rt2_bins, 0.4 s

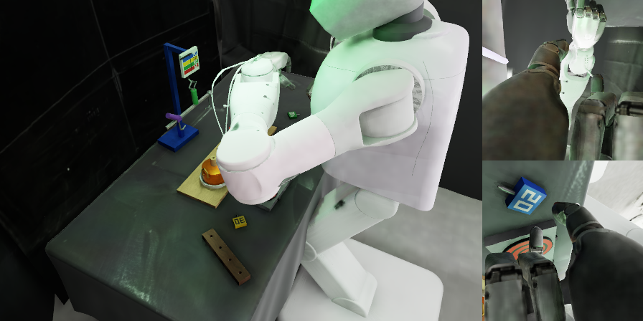R 196 -257 43, -21 22 -95, -73 -68 1, 25, tips -44 -79 198, -41 -112 197, -24 -79 95, -4 -82 90, 15 -87 80. L 289 -81 282, -17 -57 -81, 52 -74 42, 47, tips -50 69 198, -48 127 198, -25 78 98, -4 80 93, 15 85 83. Camera -16 879 870, 32 -66 -68, -90 -43 -2

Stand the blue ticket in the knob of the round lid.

0 128 128 128 128 128 128 179 128 128 128 128 128 128 128 128 128 128 128 128 128 128 128 134 144 176 77 135 127 119 128 128 128 128 128 128 128 128 128 128 128 128 128 128 128
